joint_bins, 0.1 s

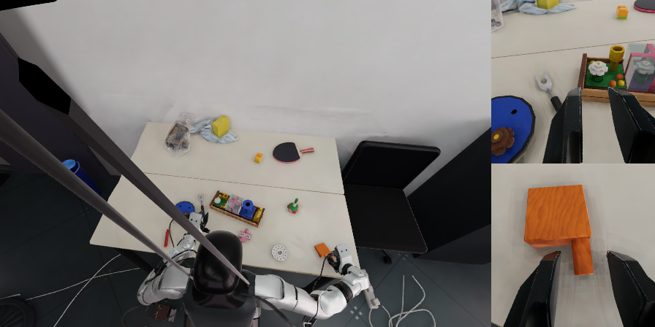R joints 3 -66 -23 50 25 2 69, 188 -435 25, 62 21 -75, 32 -95 0, 35. L joints -2 40 -12 -45 -45 32 32, 297 132 106, 95 -18 -26, -19 -98 0, 21. Camera -119 -57 1012, 62 3 -79, 8 -100 3

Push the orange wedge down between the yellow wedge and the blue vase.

126 128 129 130 127 127 128 110 128 128 128 128 128 128 128 64
